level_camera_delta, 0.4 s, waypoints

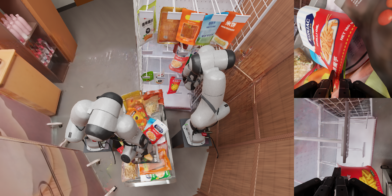R 374 1162 765, 7 95 31, 0 31 -95, 2. L -30 1222 200, 29 80 53, -39 61 -69, 13. Camera 1275, 1 91 42, 100 -1 0

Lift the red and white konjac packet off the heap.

R499496498500500501499 L500500500500500500488
